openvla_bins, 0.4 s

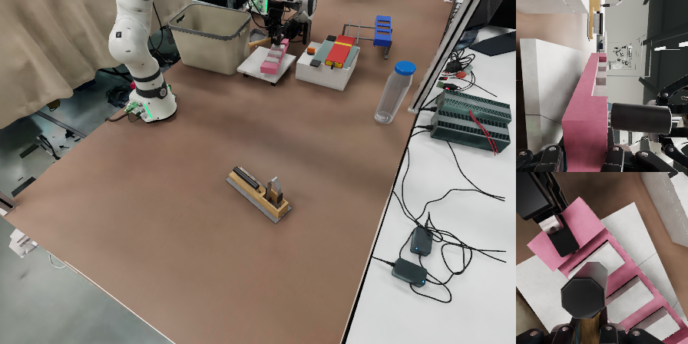R 65 -623 1312, -8 64 76, 56 66 -50, 19. L 108 -640 1392, -50 73 -47, -4 -56 -83, 33. Camera 851, -3 -59 -81

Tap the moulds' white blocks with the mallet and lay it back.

129 136 138 129 127 128 1 128 128 128 128 128 128 0
